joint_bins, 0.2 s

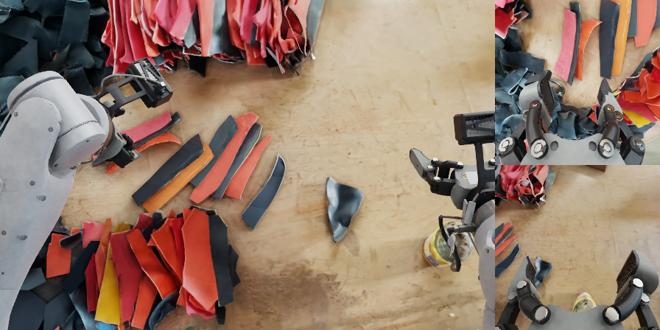R joints -88 -80 92 -125 -76 -3 63, 462 -237 205, 81 14 -57, 16 -99 -2, 121. L joints 53 -60 -65 -90 51 -30 -88, 479 260 126, 24 -9 -97, -76 -64 -12, 62. Camera 191 50 1025, 27 1 -96, 4 -100 0

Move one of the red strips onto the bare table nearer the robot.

128 128 128 128 128 128 128 255 114 134 151 136 119 133 132 132
